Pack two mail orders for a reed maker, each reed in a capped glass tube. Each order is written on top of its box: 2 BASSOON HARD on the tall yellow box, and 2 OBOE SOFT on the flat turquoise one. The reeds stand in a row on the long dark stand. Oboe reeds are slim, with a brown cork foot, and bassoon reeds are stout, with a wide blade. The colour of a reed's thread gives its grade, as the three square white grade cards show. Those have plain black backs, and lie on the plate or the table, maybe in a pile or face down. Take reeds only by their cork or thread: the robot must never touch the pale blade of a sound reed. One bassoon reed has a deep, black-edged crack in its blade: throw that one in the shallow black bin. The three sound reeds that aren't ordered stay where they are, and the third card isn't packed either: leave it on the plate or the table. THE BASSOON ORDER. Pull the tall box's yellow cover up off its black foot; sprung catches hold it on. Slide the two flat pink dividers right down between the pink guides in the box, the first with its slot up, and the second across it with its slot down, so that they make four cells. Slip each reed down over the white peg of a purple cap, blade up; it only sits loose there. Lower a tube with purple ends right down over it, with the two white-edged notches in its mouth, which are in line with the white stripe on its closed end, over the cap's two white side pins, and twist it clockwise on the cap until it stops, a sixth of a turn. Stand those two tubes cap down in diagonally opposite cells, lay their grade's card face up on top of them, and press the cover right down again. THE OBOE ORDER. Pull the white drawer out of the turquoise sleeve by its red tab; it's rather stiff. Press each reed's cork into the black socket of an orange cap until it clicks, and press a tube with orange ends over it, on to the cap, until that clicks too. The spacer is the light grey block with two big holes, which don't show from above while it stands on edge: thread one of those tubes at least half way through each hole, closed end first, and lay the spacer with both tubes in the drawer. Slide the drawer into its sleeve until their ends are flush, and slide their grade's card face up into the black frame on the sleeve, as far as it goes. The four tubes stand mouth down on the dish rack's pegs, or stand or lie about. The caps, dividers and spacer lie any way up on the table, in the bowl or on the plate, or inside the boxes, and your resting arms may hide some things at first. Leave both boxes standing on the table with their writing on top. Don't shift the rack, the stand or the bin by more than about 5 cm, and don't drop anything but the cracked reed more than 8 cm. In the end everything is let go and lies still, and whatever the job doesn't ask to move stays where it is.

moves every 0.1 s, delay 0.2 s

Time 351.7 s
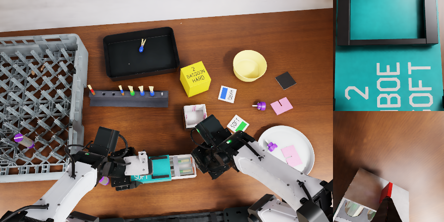C569 R519720291470595496558515420000 L473723287550586505511499401075

R454493499498499508500 L503499499
R449493498497498510500 L504499499
R446493496496498511500 L504499498
R442492494495497513500 L505499498500502498490
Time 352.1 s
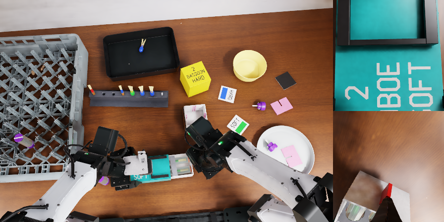C569 R517720292476597500557514419000 L473723288549587505512499401075

R437491493495496515500 L506499498500503498490
R439492490494496515500 L506500497500503497490
R433491489493495516500 L507500497500504497490
R430488488492494520500 L508499497500504497490
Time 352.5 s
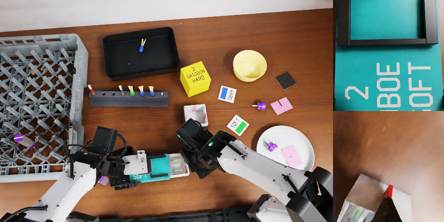C569 R514721293481598503556514418000 L472722288549587506513499401075

R429486487491493524500 L510499496500505496490
R430486486491492526500 L511499496500505496490
R430485486490491526500 L511499496500505496490
R431485485490491526500 L511499496500505496490
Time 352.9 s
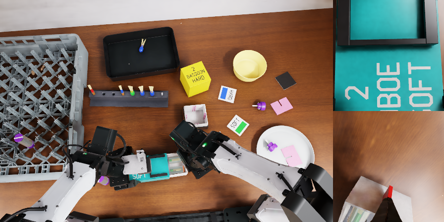C569 R513721294484599505555513418000 L472722288549587506514499401075

R429484485490491527500 L512499496500506495490
R429484485490491527500 L512499496500506495490
R430484485490491527500 L512499496500506495490
R430484485490490527500 L512499496500506495490
R430484485490490527500 L512499496500506495490
R430484485490490526500 L512499496500506495490
R430484485490490526500 L512499496500506495490
R430484485490491527500 L512499496500506495490
R430484485490490527500 L512499496500506495490
R430484485490490526500 L512499496500506495490
R430484485490490526500 L512499496500506495490
R430484485490491527500 L512499496500506495490
R430484485490490527500 L512499496500506495490
R430484485490490526500 L512499496500506495490
R500500500500500500505 L500500500500500500490
R500500500500500500505
R497501500499500501505 L500499500
R497501500499500501505 L499499499
R497501499499499501505
R500500496500499501505
R503499494500499500505
R504501491492496499505
R504503491485493498505
R500505495484493499505
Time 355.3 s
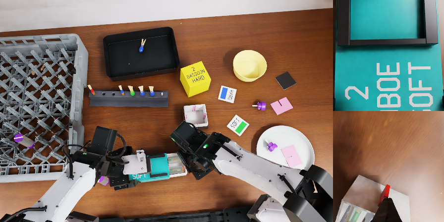C569 R513721292483599503556512418000 L472722288549587506514499401075

R492503502489493502505
R485499503494494505505
R481498502497496506505
R474495503499498508505 L500500500
